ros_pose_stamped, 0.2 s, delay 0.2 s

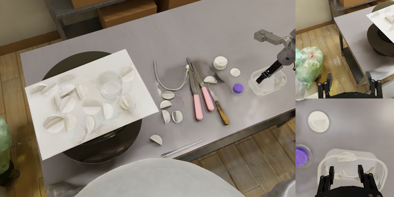R 382 -635 49, 10 2 -100, 17 -99 0, 50. L 258 434 372, 76 -30 -58, -36 -93 1, 71. Camera 94 3 833, 43 -18 -89, -38 -92 0
right_pose: {position: {x: 0.3821, y: -0.6346, z: 0.0489}, orientation: {x: -0.995, y: -0.086, z: -0.049, w: 0.005}}
right_gripper: {position: 0.0505}
left_pose: {position: {x: 0.2584, y: 0.4338, z: 0.3717}, orientation: {x: 0.874, y: -0.162, z: 0.450, w: 0.087}}
left_gripper: {position: 0.0706}

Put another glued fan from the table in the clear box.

right_pose: {position: {x: 0.3844, y: -0.5987, z: 0.0913}, orientation: {x: -0.972, y: -0.229, z: -0.047, w: -0.005}}
right_gripper: {position: 0.0402}
